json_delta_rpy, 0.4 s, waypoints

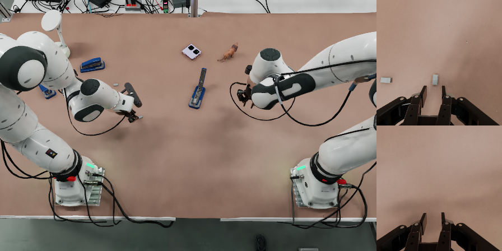R 302 -251 93, 0 0 -100, -29 -96 0, 32. L 265 297 47, 14 -25 -96, -86 -50 0, 32. Camera -286 19 1137, 42 1 -91, 1 -100 -1

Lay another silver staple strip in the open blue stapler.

{"right": {"position": {"x": 0.1, "y": 0.3, "z": -0.2}, "rotation": {"roll": 0.1, "pitch": -0.1, "yaw": 0.0}}, "left": {"position": {"x": 8.7, "y": -11.7, "z": -23.8}, "rotation": {"roll": -0.2, "pitch": 0.1, "yaw": -4.3}, "grip": 0.29}}
